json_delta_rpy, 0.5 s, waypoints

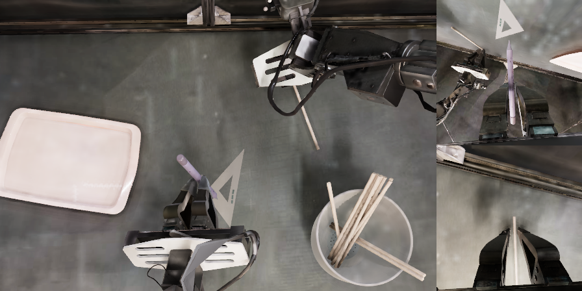R 333 -133 13, 35 10 -93, 27 -96 0, 10. L 120 13 107, 86 -13 -50, -3 95 -30, 8. Camera -7 -13 703, 29 0 -96, -1 -100 0

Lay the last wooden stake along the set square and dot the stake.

{"right": {"position": {"x": -0.3, "y": 0.4, "z": -0.1}, "rotation": {"roll": 0.1, "pitch": 0.1, "yaw": 0.3}, "grip": 0.00}, "left": {"position": {"x": 0.2, "y": 0.2, "z": -0.2}, "grip": 0.00}}
